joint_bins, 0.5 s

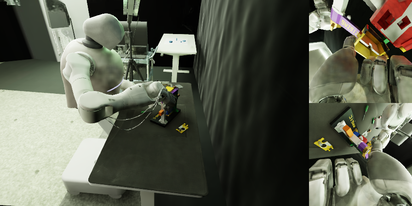R joints 73 -57 19 99 -71 27 -23, 464 -120 200, -22 54 -82, -95 6 29, 93, tips -67 -41 197, -70 -152 196, -28 -79 96, -7 -84 89, 10 -90 78. L joints 8 -8 57 96 -128 -46 -18, 476 42 193, 80 -58 -14, 60 79 15, 76, tips -53 52 198, -54 143 198, -25 77 97, -6 79 93, 13 85 83. Camera 473 -1095 816, -6 84 -53, 100 7 0

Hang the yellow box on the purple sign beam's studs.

128 128 128 128 128 128 128 255 128 128 128 128 128 128 128 128 128 128 128 128 128 128 128 129 125 130 136 134 143 119 86 128 128 128 128 128 128 128 128 128 128 128 128 128 128 128
